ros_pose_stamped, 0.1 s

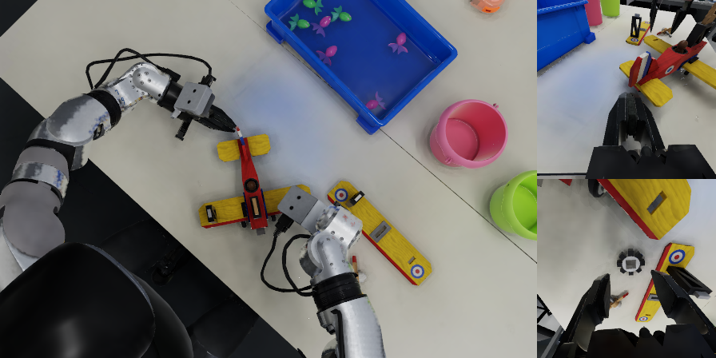R 273 -133 44, -2 0 -100, 99 11 -2, 57. L 303 115 39, 26 -87 -41, -96 -30 2, 0. Camera 192 -68 905, 10 8 -99, 65 -76 0
right_pose: {position: {x: 0.2725, y: -0.1328, z: 0.0435}, orientation: {x: -0.667, y: -0.745, z: 0.006, w: 0.007}}
right_gripper: {position: 0.0566}
left_pose: {position: {x: 0.3031, y: 0.1155, z: 0.0387}, orientation: {x: 0.679, y: -0.494, z: 0.432, w: 0.329}}
left_gripper: {position: 0.0000}

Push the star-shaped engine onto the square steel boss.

right_pose: {position: {x: 0.2744, y: -0.1324, z: 0.0329}, orientation: {x: -0.670, y: -0.743, z: 0.007, w: 0.004}}
right_gripper: {position: 0.0576}
left_pose: {position: {x: 0.3032, y: 0.1155, z: 0.0387}, orientation: {x: 0.678, y: -0.494, z: 0.433, w: 0.329}}
